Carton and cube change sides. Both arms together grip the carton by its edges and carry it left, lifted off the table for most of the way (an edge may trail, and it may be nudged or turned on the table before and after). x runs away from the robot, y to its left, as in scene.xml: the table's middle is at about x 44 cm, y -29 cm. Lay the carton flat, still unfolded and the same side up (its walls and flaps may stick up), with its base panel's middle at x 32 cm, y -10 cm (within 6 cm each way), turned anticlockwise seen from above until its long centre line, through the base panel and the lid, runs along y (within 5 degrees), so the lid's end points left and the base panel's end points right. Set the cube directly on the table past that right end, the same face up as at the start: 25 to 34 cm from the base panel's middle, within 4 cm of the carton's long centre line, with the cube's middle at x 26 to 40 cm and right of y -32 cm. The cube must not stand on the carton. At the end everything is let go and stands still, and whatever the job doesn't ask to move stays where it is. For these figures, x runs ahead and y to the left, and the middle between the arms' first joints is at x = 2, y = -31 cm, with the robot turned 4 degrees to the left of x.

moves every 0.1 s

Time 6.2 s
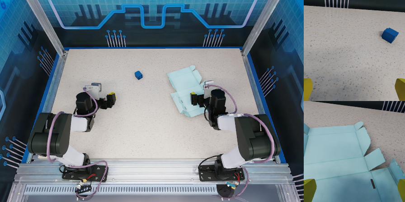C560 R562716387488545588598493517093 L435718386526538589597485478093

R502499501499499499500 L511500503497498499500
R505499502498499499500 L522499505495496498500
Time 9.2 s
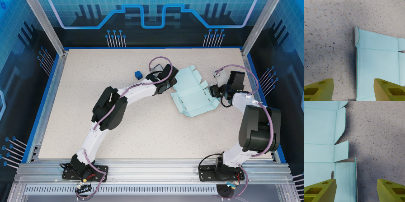C560 R579716395486571569593485535046 L519723406522573565580449531045

R499498503 L501502499
R499498502
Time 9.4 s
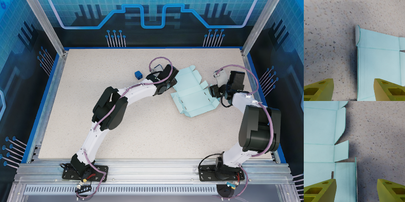C560 R579716395486571569593485535046 L519723405522573564580449531045

R499498503
R500498502
R500498502
R499498503
R499498503
R506511504502502497489 L508501507504498499482
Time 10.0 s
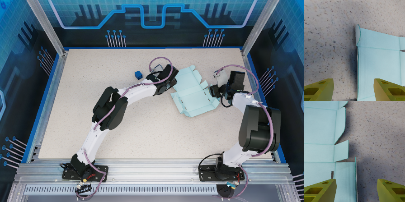C560 R579716395486571569593485535044 L519723406522573564580449531041

R513525504504504493489 L516503514509496498482
R510532504504502495494 L518513519508496498491
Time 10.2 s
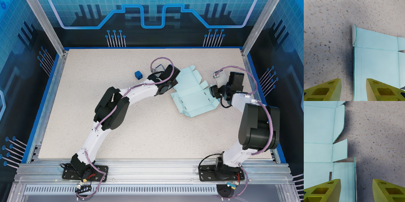C560 R580720395487571569593484534036 L522725407522572566580448530028

R506535503504500498500 L515520521507497499500
R505522506505499499500 L509515521506497498500
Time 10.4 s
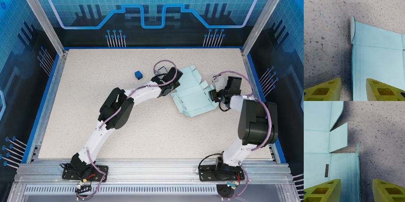C560 R581727394488573567593484534036 L525730408522572566580449530028

R504511508507499499500 L505507521506497498500
R501502508505498500500 L503503509502499499500
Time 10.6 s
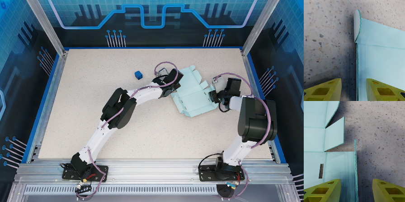C560 R582729395488572569593483533036 L526734409521573565581449530028

R499499506502498501500 L504503500498501499500
R498498504501498501465 L501502497498501500473
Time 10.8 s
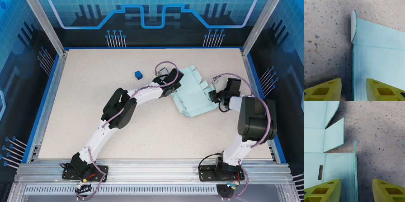C560 R581729395488572569593483534025 L526734409522573565580449530019

R499497504501498501465 L499503498498500500473
R499497504501498501486 L498503499499500500491
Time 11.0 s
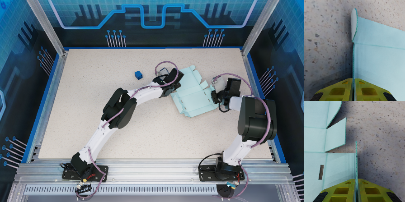C560 R581729395487572569592483535002 L526734409522573565581449530002

R500497504 L499502499
R501497505 L499502500
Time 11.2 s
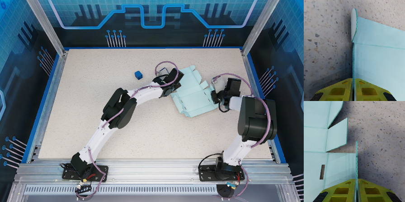C560 R581729395486572568592483536002 L526734409522573565581449530002

R501497505 L498502500
R499478506504500500499 L498469502503499497499
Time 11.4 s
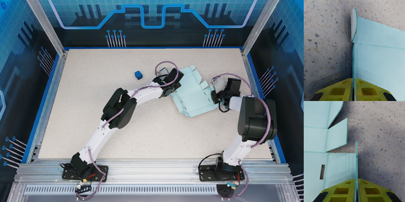C560 R581729395486572568592483536002 L526734409522573565581449530002

R497458508507500500499 L498435504506498494499
R490443507507498500499 L487420505508495496499
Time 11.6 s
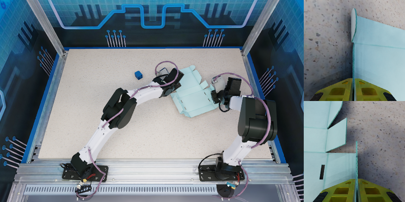C560 R581727395486572568592483536002 L526732409522574564581450530002

R484430507508496500499 L476405506509491497499
R473434507506494500499 L456413499508488498499
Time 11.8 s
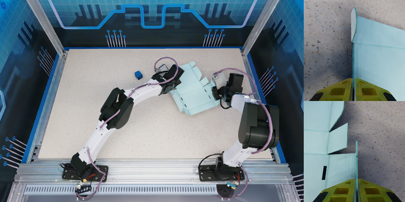C560 R579717396485569571591481538002 L524723409521572567580448531002

R465444505504493500499 L441432490505485500499
R462462502501493500499 L440451487505485498499
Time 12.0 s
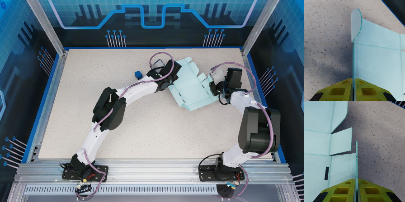C560 R572710397481568571588480543002 L517713407518570570577446534002

R465474500500494500499 L447464490506485496499
R483494499497498501499 L473494490500492498499
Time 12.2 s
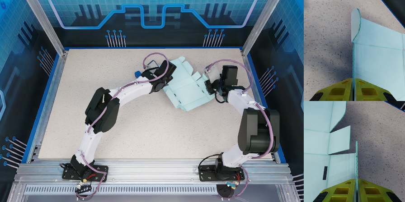C560 R566708397477569569586481548002 L511712404513571569576448539002

R498508500495500501499 L495516490495499500499
R504507501496502501499 L502512494496501500499
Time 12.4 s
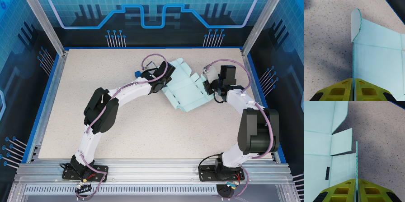C560 R565709396476570567586483549002 L510712403513572568575448540002

R505505502497502501499 L500510496497501501499
R504499503 L498508498
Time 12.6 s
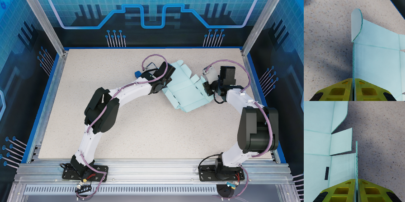C560 R565711396476572566586484549002 L510714403514573567575448541002

R503496504 L497505499
R502495505 L497503499
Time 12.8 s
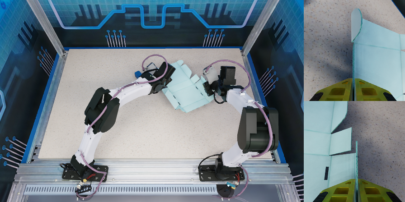C560 R566711396476572566586484549002 L510714402514573567575448541002

R502495505 L497503499
R502495505 L497503499
R502495505 L497503499
R502495505 L497503499
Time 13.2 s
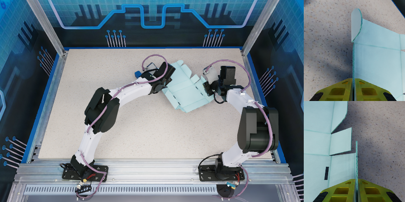C560 R566711396476572565586484549002 L510714402514573567575448541002

R502495505 L497503499
R502495505 L497503499
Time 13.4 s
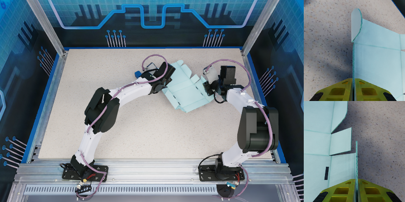C560 R566711396476572565586484549002 L510714402514573567575448541002

R502496504 L498503499
R502496504 L498503499
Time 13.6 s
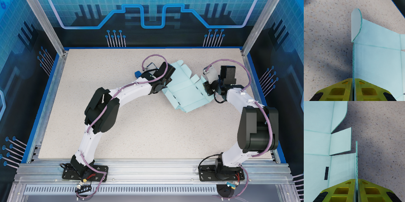C560 R566711396476572565586485549002 L510714403514573567575448541002

R502496504 L497503499
R502496504 L497503499
R502496504 L498503499
R502496504 L498503499
R502496504 L497503499
R501496504 L497503499
R501496504 L498503499
R501497503 L498503499
R501497503 L498503499
R501497503 L498503499
R501498503 L498503499
R501497503 L498503499
R501497503 L498503499
R501497503 L498503499
R501498503 L498502499
R501497503 L498502499
R501497503 L498502499
R486498503502498499499 L478483500506493498499
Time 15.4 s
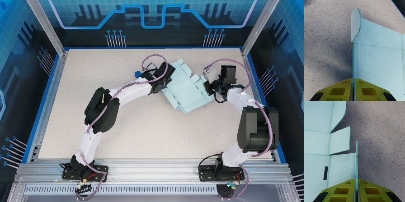C560 R566710396476572565586485549002 L510715402513573567576449541002

R471498504501495499499 L458464502512487496499
R452498505501491499499 L440462492512482495499
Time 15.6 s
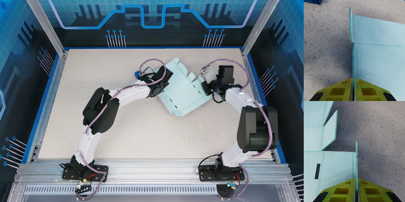C560 R560710396472572564584486553002 L503719399507574566575452545002

R441498506502488498499 L433450486513480493499
R436499505502486497499 L429453480513478492499
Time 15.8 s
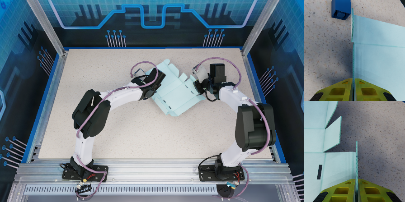C560 R550710397467571562579486559002 L493715395502573568571451551002

R432501503502485497499 L427464476512477492499
R426501501501483498499 L423478469508476496499
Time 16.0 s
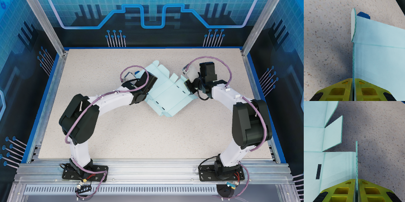C560 R537710397461571558572485567002 L481714389495572569565450557002

R422501499501481498499 L419487462504475499499
R420501497501480499499 L421486462505475499499
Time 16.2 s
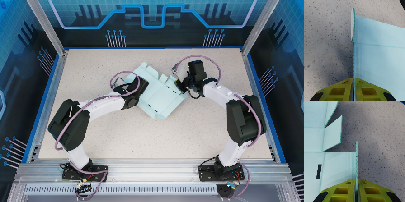C560 R524709398454570554564485575002 L469714383486572569559450564002

R419503493500479499499 L424486459504476499499
R421504491499479499499 L428487459505476498499
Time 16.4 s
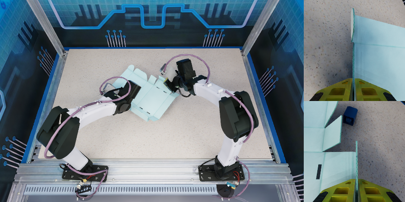C560 R510709397448570549555484582002 L457714376478571567552450570002

R422505490499480498499 L430489459504476498499
R422505488499480498499 L433491458504477498499
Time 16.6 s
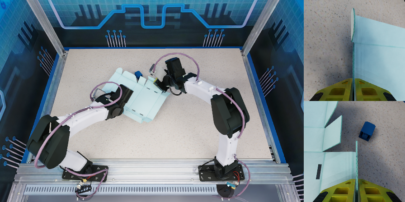C560 R497709397442569543546484587002 L446714370470570565543450575002

R422507486498480497499 L434492458504477498499
R422509485498480497499 L437493457504477498499
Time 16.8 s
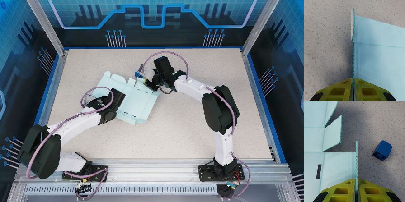C560 R483708396438569537536483592002 L436713364463570561535449579002

R423510484498480497499 L439495458503477499499
R426519481497481496499 L446500465506478497499
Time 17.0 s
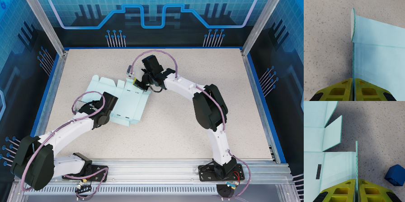C560 R470708395434568530526483595002 L427713358456569557526449582002

R429527480497482496499 L452506472510479495499
R442540480496485496499 L461517477510482495499
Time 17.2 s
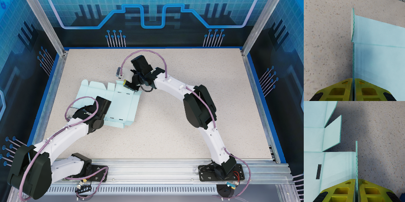C560 R458711393431568524516482597002 L419716352451569553518449584002

R454549481496488495499 L469524483509485496499
R466545488499491498499 L480528491508490496499
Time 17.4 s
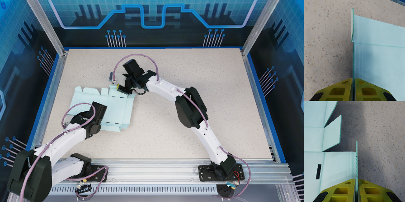C560 R450718391430569519510483598002 L413723347447570548512450586002

R470536495503493501499 L486528497507492497499
R479526498503495502499 L492520503508494497499
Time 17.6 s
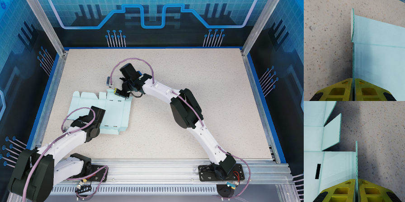C560 R446724390430570516507484598002 L411728345446570546510451586002

R482519500504496503499 L494514506508495497499
R496512502501498500499 L503506506505498495499
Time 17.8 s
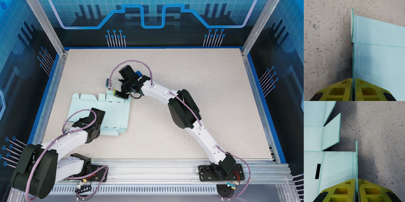C560 R445727390430569515505483598002 L410732344445570545509451587002

R506508503499500497499 L510502506502501493499
R507505502499501497499 L510499506502501493499
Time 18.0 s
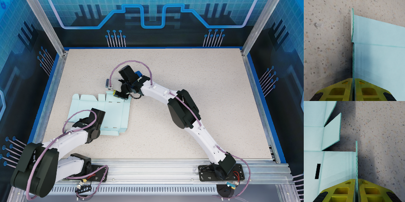C560 R445727390430570515505484599002 L411732344446571545508451587002

R507505502 L509498506502501494499
R506505502 L507496506502500495499
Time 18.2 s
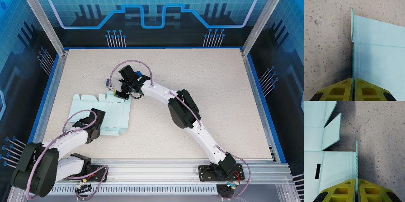C560 R445728390430570515505484599002 L411733344446571545507451587002

R505505502 L507496506503500495499
R505505502 L507495506503500495499
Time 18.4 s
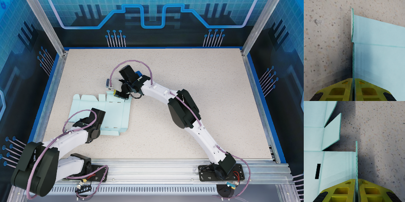C560 R446728390430570515505484599002 L411733344447572545507451587002

R504504502 L506495507504500495499
R504505502 L506495507503500495499
R504505502 L506495507503500495499
R504504502 L506495506503500496499
R504504502 L506494507503500496499
R504504502 L506494507504500496499
R504504502 L506494507504500496499
R504504502 L506494507504500496499
R504504502 L506494506503500496499
R503504501 L505494506503500496499
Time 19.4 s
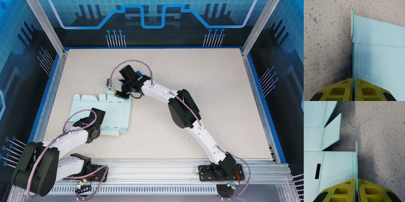C560 R446728390430570515505484599002 L411733345447572545507451587002

R503504501 L505494506503500496499
R502504500 L504495505503500497499
